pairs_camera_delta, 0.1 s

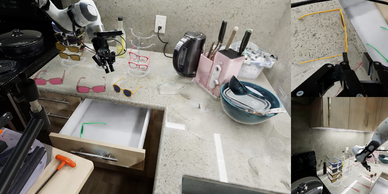R -185 -138 962, 32 94 15, -60 32 -74, 30. Camera 613, 5 -78 -63

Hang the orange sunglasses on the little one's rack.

position x=+4 y=+6 z=+8 rotation rx=-0.2 ry=-0.6 rz=-0.7 grip=+1
